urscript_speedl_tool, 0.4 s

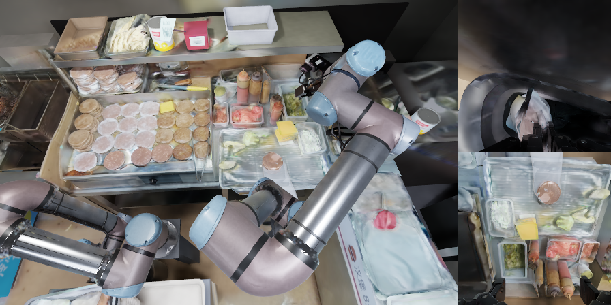R 283 605 569, -4 88 48, -100 1 -9, 88. L -596 1291 54, 9 98 -20, -98 5 -21, 10. Camera 1025, -1 87 49, 100 2 0

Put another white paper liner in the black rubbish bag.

speedl(in_tool([0.000, 0.000, 0.000, 0.00, 0.00, 0.00]), a=5) # right
rq_move(0) # right
speedl(in_tool([-0.030, -0.029, 0.217, 0.04, 0.01, 0.00]), a=5) # left
rq_move(255) # left
